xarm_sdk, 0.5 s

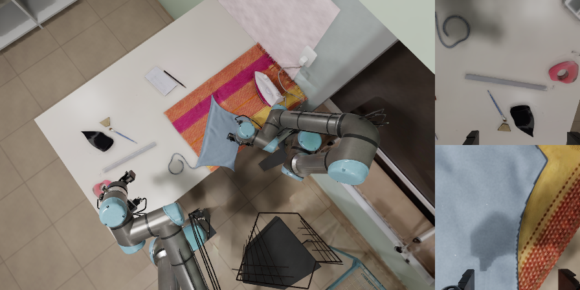R 224 -121 35, 0 0 -100, -84 -55 -1, 88. L 376 435 408, 47 2 -88, -2 100 1, 88. Camera 92 158 1456, 14 -12 -98, -63 -78 1
right.set_servo_cartesian([223.8, -120.6, 35.0, -179.7, 0.1, -56.9])
right.set_gripper_position(850)
left.set_servo_cartesian([376.1, 435.0, 407.9, 179.3, 27.7, -179.3])
left.set_gripper_position(850)

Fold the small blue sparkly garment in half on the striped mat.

right.set_servo_cartesian([218.8, -119.6, 31.1, -180.2, 0.0, -55.4])
